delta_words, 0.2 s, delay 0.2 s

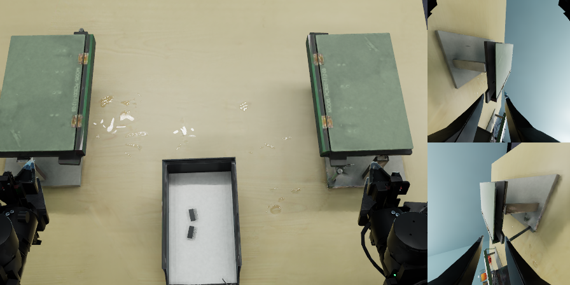R 262 812 301, -3 35 94, 0 94 -35, 35. L -309 811 303, -2 35 94, 0 -94 35, 35. Camera 958, 0 91 41, 100 1 0

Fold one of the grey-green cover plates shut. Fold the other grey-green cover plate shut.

R right 2 down 2 near 1 tipnear 1 open 1 L right 1 down 2 near 1 tipaway 0 open 1
